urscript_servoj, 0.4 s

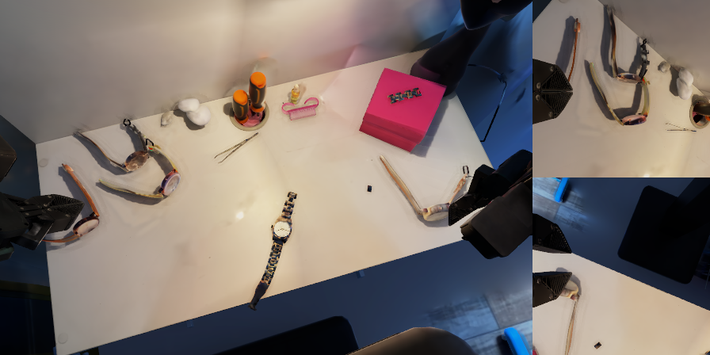R joints -79 -107 86 -151 -4 21 77, 224 -310 89, -4 10 -99, 93 38 0, 21. L joints -25 73 -15 -133 48 71 -37, 403 248 86, 26 -42 -87, -85 -53 -1, 0. Camera 163 13 698, 33 -9 -94, -27 -96 0
servoj([-1.3802, -1.8730, 1.4961, -2.6403, -0.0636, 0.3617, 1.3477]) # right
rq_move(202) # right
servoj([-0.4373, 1.2667, -0.2661, -2.3138, 0.8400, 1.2375, -0.6466]) # left
rq_move(255) # left

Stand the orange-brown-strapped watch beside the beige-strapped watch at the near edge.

rq_move(200) # right
servoj([-0.3673, 1.3459, -0.2739, -2.2869, 0.8030, 1.0809, -0.7079]) # left
rq_move(188) # left
